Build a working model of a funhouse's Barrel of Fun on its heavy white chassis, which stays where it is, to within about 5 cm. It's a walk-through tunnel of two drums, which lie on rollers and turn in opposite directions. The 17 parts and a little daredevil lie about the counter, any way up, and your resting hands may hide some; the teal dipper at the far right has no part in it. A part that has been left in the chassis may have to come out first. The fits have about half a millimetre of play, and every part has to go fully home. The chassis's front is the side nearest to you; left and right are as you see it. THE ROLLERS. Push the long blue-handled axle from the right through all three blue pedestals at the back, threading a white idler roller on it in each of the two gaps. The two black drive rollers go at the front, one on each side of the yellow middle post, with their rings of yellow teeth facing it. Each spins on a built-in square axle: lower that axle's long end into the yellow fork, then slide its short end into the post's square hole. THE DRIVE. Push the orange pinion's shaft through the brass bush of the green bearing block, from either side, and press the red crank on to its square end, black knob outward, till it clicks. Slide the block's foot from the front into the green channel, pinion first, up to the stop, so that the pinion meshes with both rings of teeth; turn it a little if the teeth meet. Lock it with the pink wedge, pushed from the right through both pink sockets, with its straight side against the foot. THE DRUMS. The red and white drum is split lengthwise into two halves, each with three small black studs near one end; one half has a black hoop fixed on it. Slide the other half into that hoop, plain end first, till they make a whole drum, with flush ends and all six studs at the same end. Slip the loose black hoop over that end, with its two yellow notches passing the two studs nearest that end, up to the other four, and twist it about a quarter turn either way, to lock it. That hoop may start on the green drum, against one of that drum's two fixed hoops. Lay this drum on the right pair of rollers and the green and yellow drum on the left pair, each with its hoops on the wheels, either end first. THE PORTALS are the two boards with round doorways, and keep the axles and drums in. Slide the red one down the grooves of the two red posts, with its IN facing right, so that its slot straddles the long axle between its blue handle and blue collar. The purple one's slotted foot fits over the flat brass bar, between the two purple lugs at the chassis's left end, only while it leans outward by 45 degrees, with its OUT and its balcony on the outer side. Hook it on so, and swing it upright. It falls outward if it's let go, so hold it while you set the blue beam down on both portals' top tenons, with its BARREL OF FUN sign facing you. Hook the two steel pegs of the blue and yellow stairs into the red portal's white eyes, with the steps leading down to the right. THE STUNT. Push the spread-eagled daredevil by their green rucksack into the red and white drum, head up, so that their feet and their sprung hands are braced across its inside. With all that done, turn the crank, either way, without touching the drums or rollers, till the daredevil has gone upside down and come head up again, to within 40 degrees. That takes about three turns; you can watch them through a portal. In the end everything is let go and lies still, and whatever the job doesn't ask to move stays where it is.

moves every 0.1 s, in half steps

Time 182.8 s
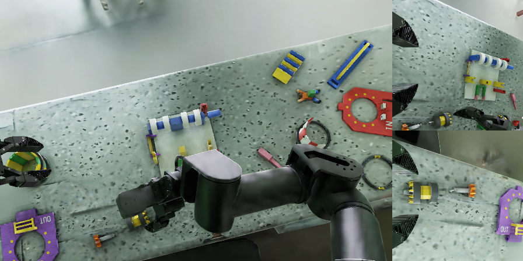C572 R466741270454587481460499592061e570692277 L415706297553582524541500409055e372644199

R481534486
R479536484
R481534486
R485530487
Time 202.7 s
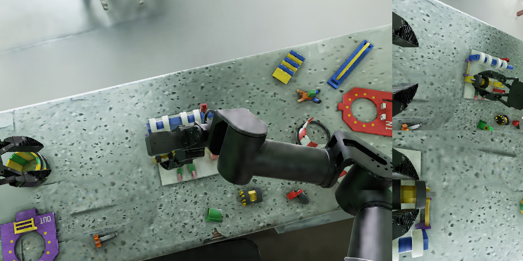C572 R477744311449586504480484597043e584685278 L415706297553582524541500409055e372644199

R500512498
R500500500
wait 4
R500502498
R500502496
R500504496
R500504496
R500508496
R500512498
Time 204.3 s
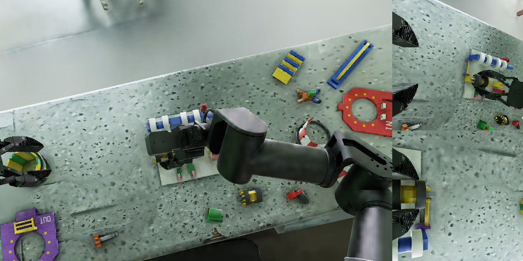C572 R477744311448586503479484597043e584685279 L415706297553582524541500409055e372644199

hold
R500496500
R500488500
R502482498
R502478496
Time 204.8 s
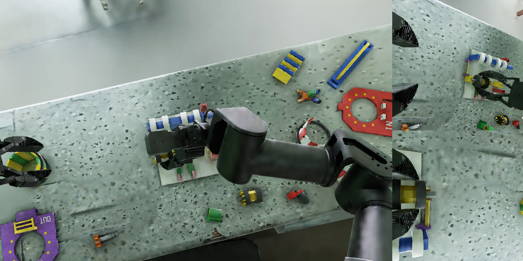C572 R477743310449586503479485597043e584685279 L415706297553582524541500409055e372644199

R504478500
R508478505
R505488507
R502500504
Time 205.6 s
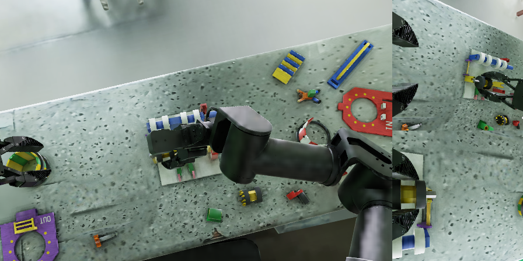C572 R478741310449586503479485597043e585684279 L415706297553582524541500409055e372644199

hold
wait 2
R498502502
R498504502502502502490
R498508502
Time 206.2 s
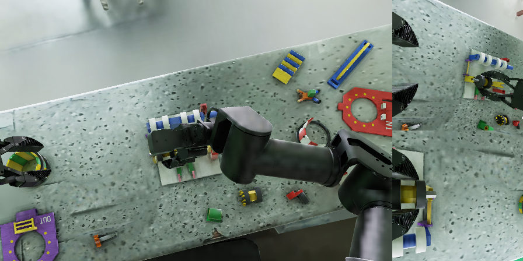C572 R478742311448586504480484597043e585684279 L415706297553582524541500409055e372644199

R498508498
R500506500
R500508500
R500508500
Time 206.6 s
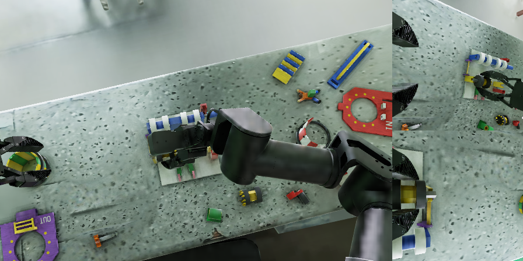C572 R478743311448585504480483597043e585685278 L415706297553582524541500409055e372644199

R500510498
R500512496
R500500500
R500500500500500500490
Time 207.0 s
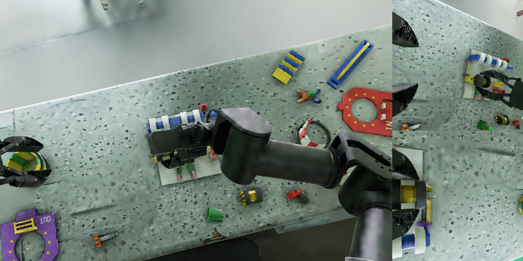C572 R478743312447585505480483597043e585685278 L415706297553582524541500409055e372644199

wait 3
R496502496
R491500491498500498490
R491500489
R493504491
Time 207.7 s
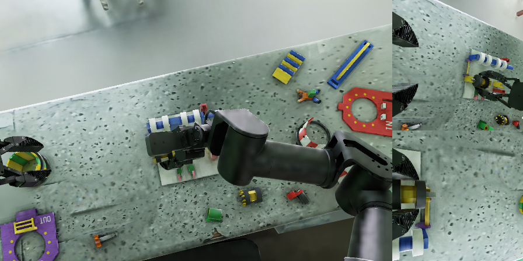C572 R477743311448586504481483597043e584685278 L415706297553582524541500409055e372644199

R498508498
R498510498
R498510498
R498512498
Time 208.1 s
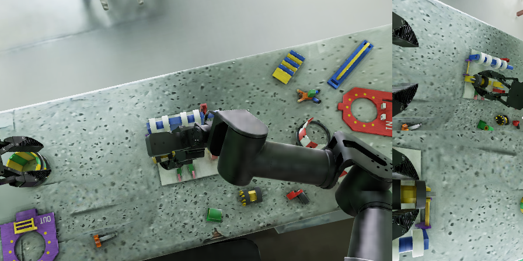C572 R477744311448585505480483597043e584686278 L415706297553582524541500409055e372644199

R500500500
R500500500
hold
hold
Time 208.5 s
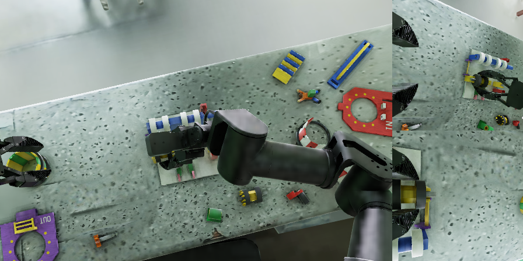C572 R477744311448585504480483597043e584686278 L415706297553582524541500409055e372644199

hold
R502502498
R502502496
R502502496
R500500500
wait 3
R500494500
R500488498
R502482498
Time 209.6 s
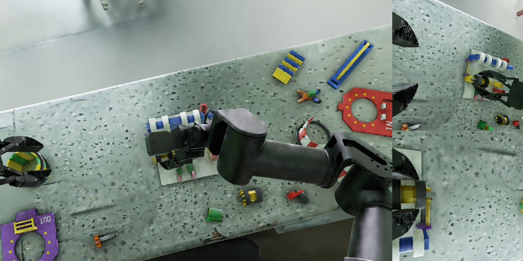C572 R477744311449586504480484597043e584685278 L415706297553582524541500409055e372644199

R502478498
R506478501
R508478505
R506490505
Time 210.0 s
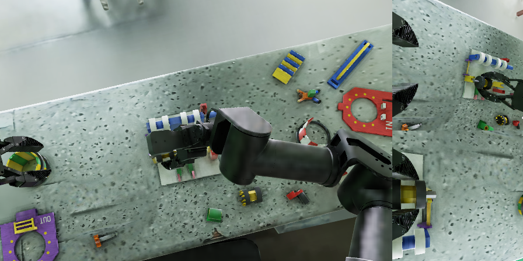C572 R478741310449586503480484597043e585684279 L415706297553582524541500409055e372644199

R502498504
hold
hold
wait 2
R498502502
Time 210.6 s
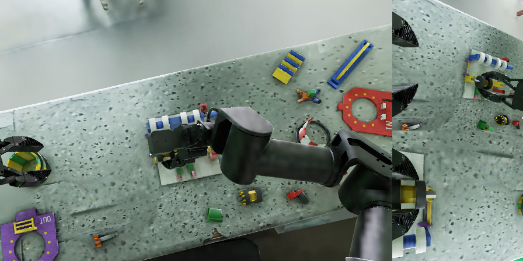C572 R478741311448586504480484597043e585684279 L415706297553582524541500409055e372644199

R496506504
R498508502
R496508498
R496508498
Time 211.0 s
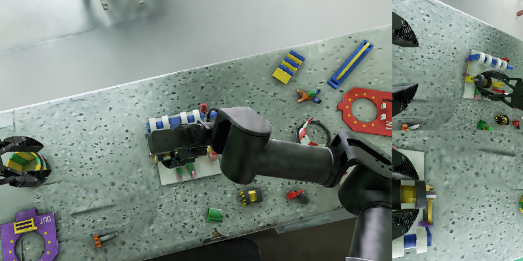C572 R478742311448586504480484597043e585685278 L415706297553582524541500409055e372644199

R496508498
R498508498
R498510496
R499512494
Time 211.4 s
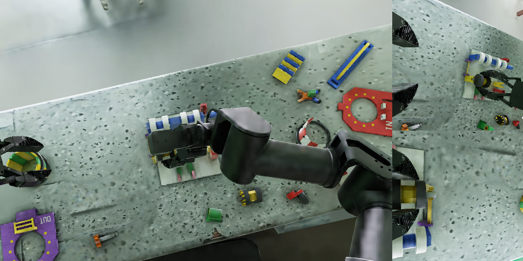C572 R478743312448585505480483597043e585685278 L415706297553582524541500409055e372644199

R500500500
R500500500500500500490
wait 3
R496502496
R495500493
R493500491498500498490
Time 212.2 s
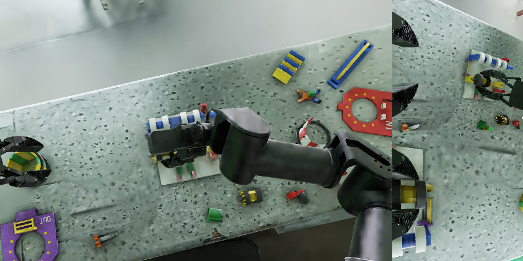C572 R478743312448585505481483597043e585685278 L415706297553582524541500409055e372644199

R491500489
R493504491
R496506498
R496510498
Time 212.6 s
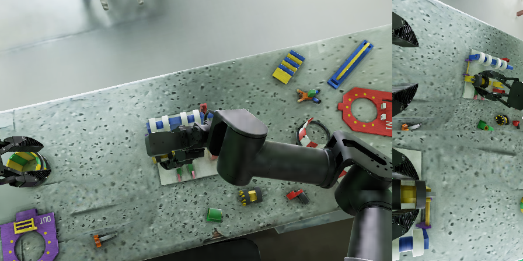C572 R477744311449586505481483597043e584685278 L415706297553582524541500409055e372644199

R496512498
R498510498
R500500500
R500500500
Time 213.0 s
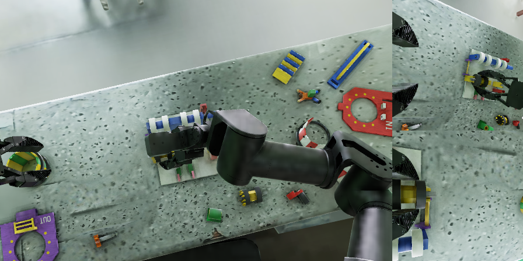C572 R476744311448585505480483597043e584686278 L415706297553582524541500409055e372644199

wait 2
R500502498
R502502496
R502502498
R502504498
R500508498
R500512498
R500500500
R500500500
R500500500
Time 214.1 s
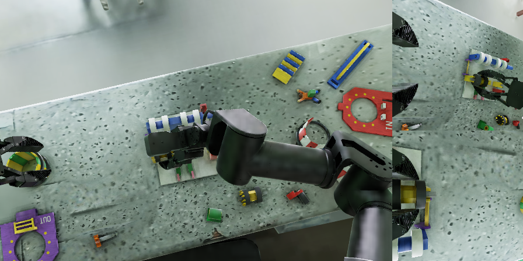C572 R476744311448586504480483597043e583686278 L415706297553582524541500409055e372644199

hold
hold
R502494500
R502488498
R502480498
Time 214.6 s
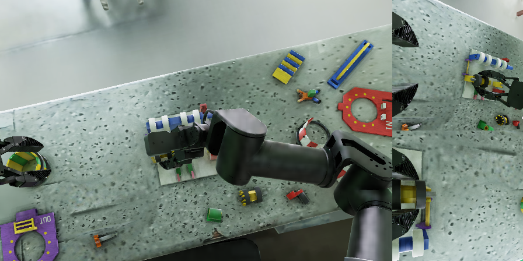C572 R477743311449586504480484597043e583685279 L415706297553582524541500409055e372644199

R504478498
R506478503
R508480505
R506490505
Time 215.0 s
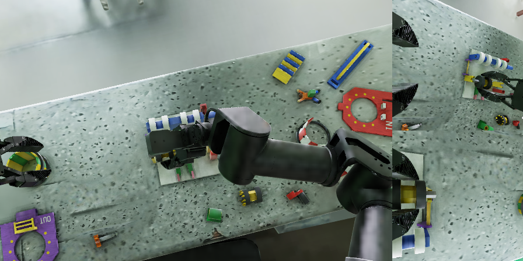C572 R478741311449586504480484597043e584684279 L415706297553582524541500409055e372644199

R502500504
hold
hold
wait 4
R498504500
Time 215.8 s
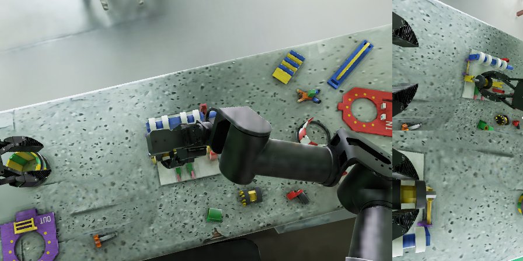C572 R478741311449586504480483597043e585684279 L415706297553582524541500409055e372644199

R498508500498500500490
R498510500
R498508498
R498508496
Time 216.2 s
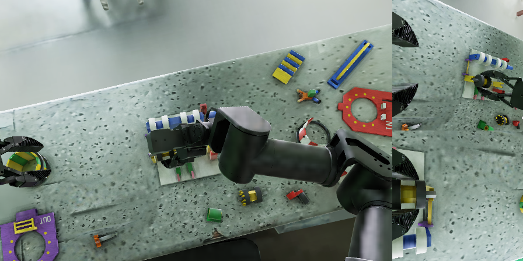C572 R478742311449586504480484597043e585685279 L415706297553582524541500409055e372644199

R498508498
R498508500
R498510498
R501512494
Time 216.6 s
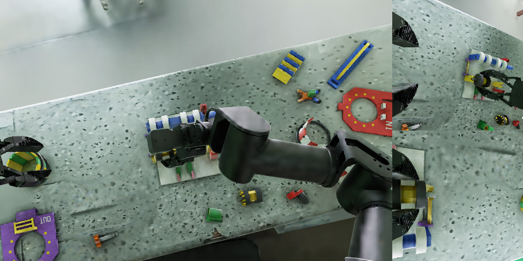C572 R478743312448586504480483597043e584685279 L415706297553582524541500409055e372644199

R500500500
R500500500500500500490
hold
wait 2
R499502494
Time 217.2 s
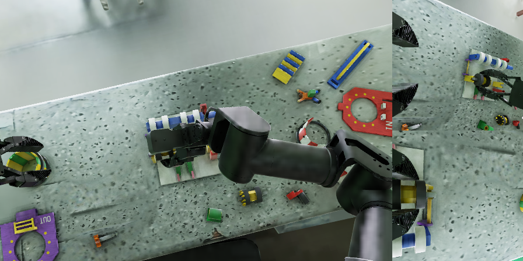C572 R477743312448585504480483597043e584685278 L415706297553582524541500409055e372644199

R495500491
R493500489
R491500489498502500490
R493504493
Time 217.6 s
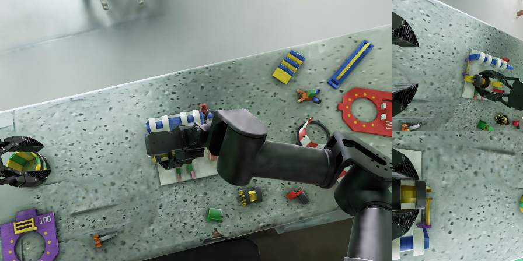C572 R477743311449586505481483597043e584686278 L415706297553582524541500409055e372644199

R496508496
R498510496
R498512498
R500512496
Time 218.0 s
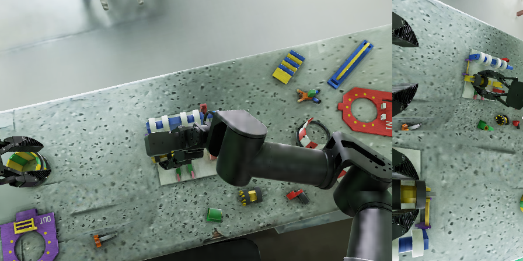C572 R476744311448585505482483597043e583686278 L415706297553582524541500409055e372644199

R500512496
R500500500
R500500500500500500490
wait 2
R502502498
R503502494498500498490
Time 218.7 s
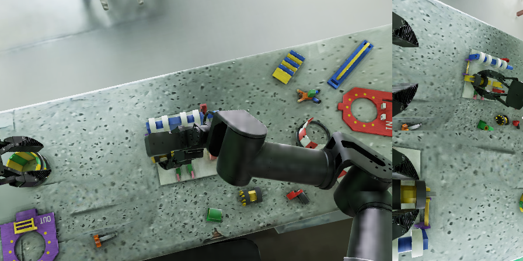C572 R476744311448585505482483597043e583686278 L415706297553582524541500409055e372644199

R502504496
R500500500500500500490
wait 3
R500494498
R500488498
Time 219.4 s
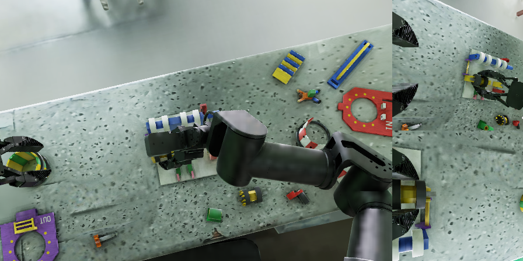C572 R476744311448585505482483597043e583686278 L415706297552582524541500409055e372644199

R502482498498500498490
R504478498496498498490
R504478500
R505480507
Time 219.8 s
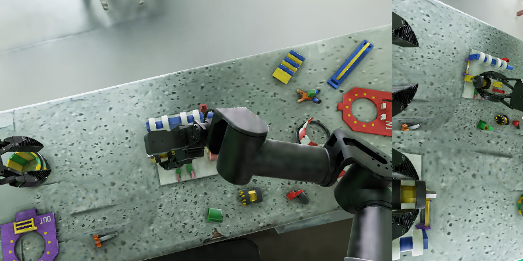C572 R477741310449586503480485597043e583685279 L415706297553582524541500409055e372644199

R506492505
R504500504
R502502504
hold
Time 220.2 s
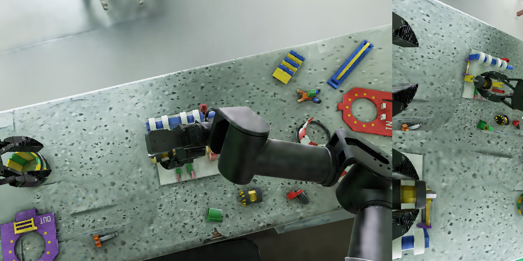C572 R478741310449586503481485597043e584684279 L415706297553582524541500409055e372644199

hold
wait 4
R500502502
R500504504502502500490
R500506502
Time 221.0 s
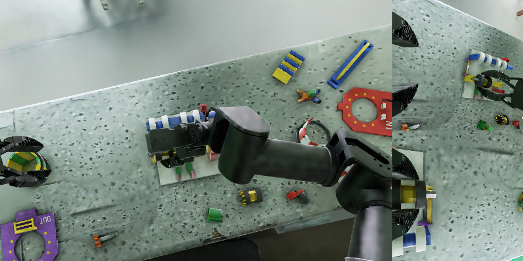C572 R478741311449586505481484597043e584684279 L415706297552582524541500409055e372644199

R500508496
R498508498
R498510498
R500510498
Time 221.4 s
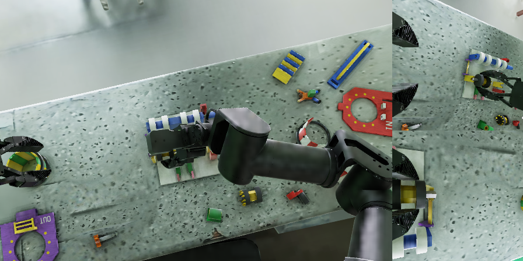C572 R478743311449586505482484597043e584685278 L415706297552582524541500409055e372644199

R498508496
R500510498
R500500500
R500500500
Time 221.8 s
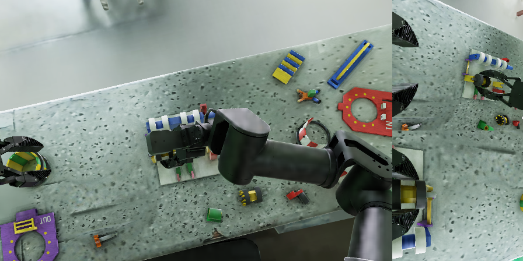C572 R478743312448586505481483597043e584685278 L415706297552582524541500409055e372644199

hold
hold
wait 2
R496500496
R493500493
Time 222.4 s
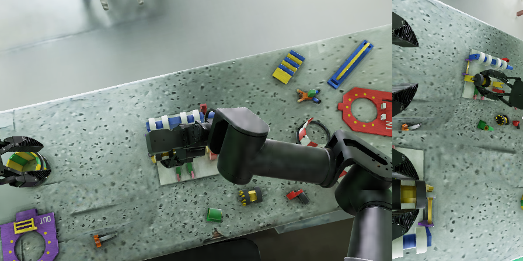C572 R477743312449586505482484597043e584685279 L415706297552582524541500409055e372644199

R491500493
R491500493
R494504495
R496508498
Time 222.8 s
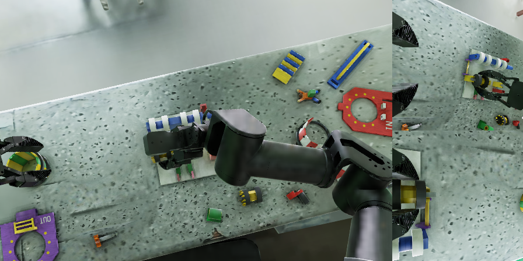C572 R476743311449586505482484597043e583686279 L415706297552582524541500409055e372644199

R498510498
R498510496
R498510496
R500500500
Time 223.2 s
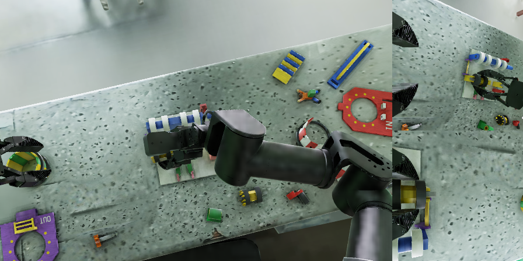C572 R476744311449586505482483597043e583686278 L415706297552582524541500409055e372644199

R500500500
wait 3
R502502498
hold
R502502498
R502504498
R502508498
R502512498
R500500500
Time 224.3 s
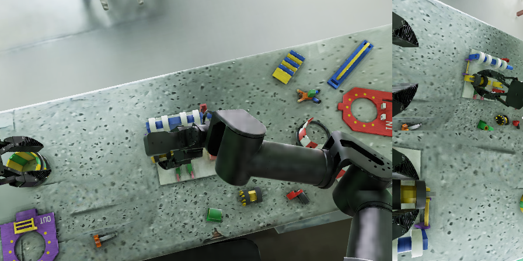C572 R476744311448586505481483597043e583686278 L415706297552582524541500409055e372644199

hold
R500500500
hold
hold
R502494500
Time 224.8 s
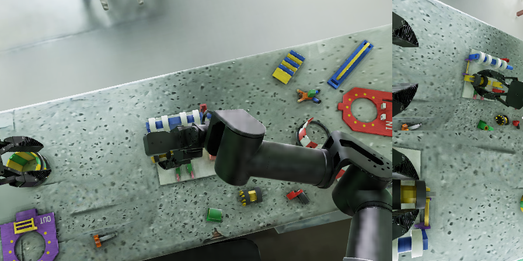C572 R476744311449586505482484597043e583686278 L415706297552582524541500409055e372644199

R502488500
R502480498
R502476498500498502490
R506476503
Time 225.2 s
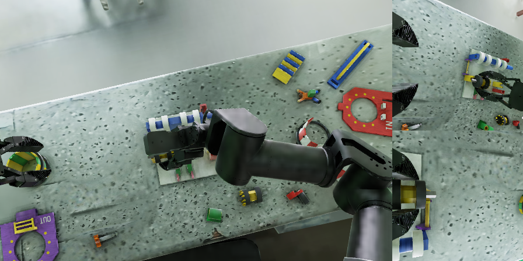C572 R477742310449586503481485597043e583685279 L415706297552582524541500409055e372644199

R507478507
R504490504
R502500504
hold
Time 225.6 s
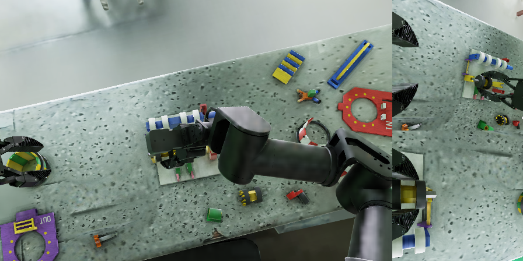C572 R478741311449586504481485597043e584684279 L415706297552582524541500409055e372644199

hold
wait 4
R498502504500500504490
R495504508497500508490
R499506506497502506490
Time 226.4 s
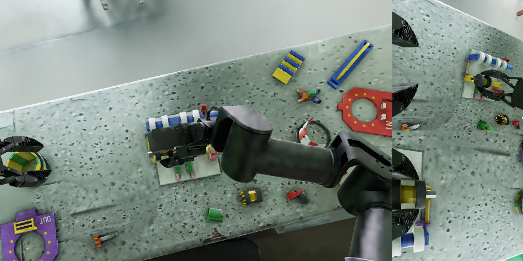C572 R477741312446584503481484597043e585685278 L415706297552582524541500409055e372644199

R502506502
R500506498
R500504500
R500506500
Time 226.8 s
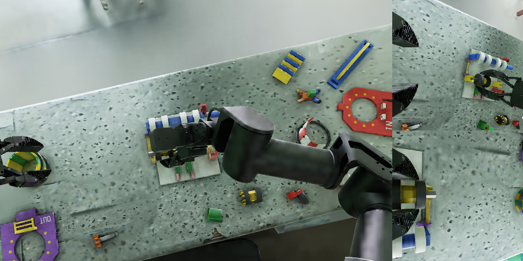C572 R477742312445584503482484597043e586686277 L415706297553582524541500409055e372644199

R500506500
R502508498
R502510498
R500508498
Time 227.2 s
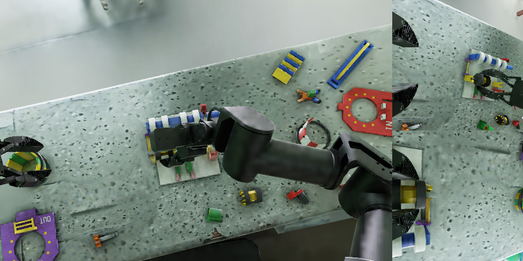C572 R477742312445583504482484597043e586686277 L415706297553582524541500409055e372644199

R500500500
R500500500500500500490
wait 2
R500502498
R500502496
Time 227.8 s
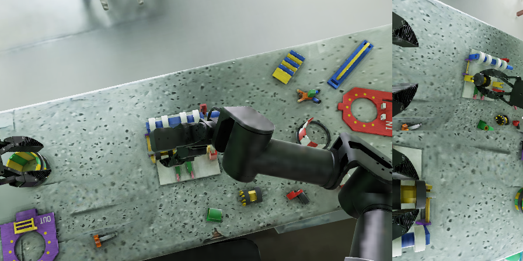C572 R477742312445583504482483597043e586686277 L415706297553582524541500409055e372644199

R503502494
R503504494
R503504494
R503504494
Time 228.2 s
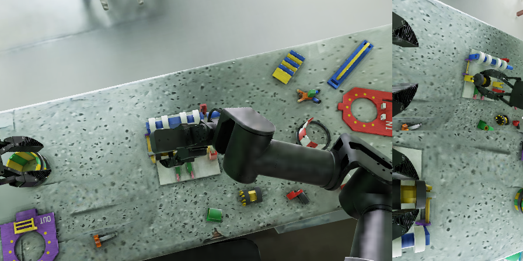C572 R477742312444583504482483597043e586686277 L415706297553582524541500409055e372644199

R503506492
R503506494
R503506494
R503506494
R503506494
R503506494
R503504494
R503504494
R503506494
R503506494
R503506494498500496490
